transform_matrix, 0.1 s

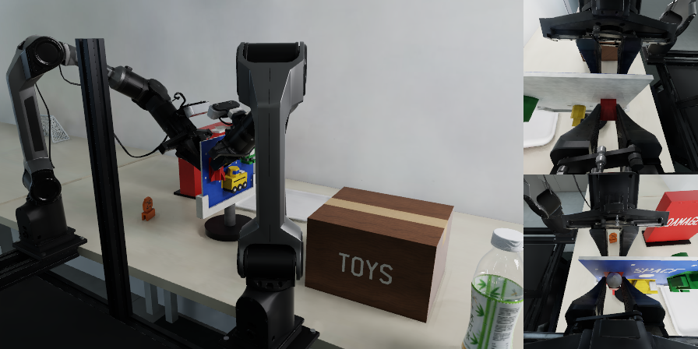R 252 -5 201, 1 71 -70, 100 -1 0, 27. L 252 42 193, 0 -74 -67, -100 1 -2, 23. Camera -507 -614 491, 79 52 -31, 55 -84 0
right matrix: 0.012 1.000 0.006 0.252 0.703 -0.013 0.711 -0.005 0.711 -0.005 -0.703 0.201; gripper: 0.027
left matrix: -0.022 -1.000 0.004 0.252 -0.671 0.012 -0.742 0.042 0.742 -0.020 -0.671 0.193; gripper: 0.023

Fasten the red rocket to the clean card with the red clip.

right matrix: 0.011 1.000 0.004 0.252 0.704 -0.010 0.710 -0.005 0.710 -0.005 -0.704 0.201; gripper: 0.000
left matrix: -0.011 -1.000 -0.009 0.252 -0.675 0.014 -0.738 0.044 0.738 -0.002 -0.675 0.188; gripper: 0.000
